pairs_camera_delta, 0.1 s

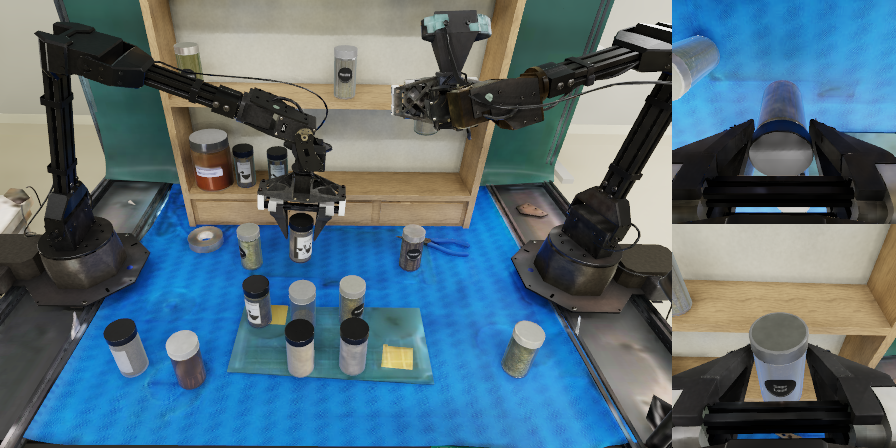R 160 -220 745, -1 -35 94, 100 -3 0, 41. L -65 17 805, -8 80 60, 100 7 3, 42. Camera 603, 2 -81 -59

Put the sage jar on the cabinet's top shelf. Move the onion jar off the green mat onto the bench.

R: position x=+0 y=-39 z=+7 rotation rx=+0.8 ry=-1.1 rz=+1.5 grip=-10 | L: position x=+24 y=-8 z=+12 rotation rx=-0.7 ry=+0.4 rz=-1.4 grip=-10
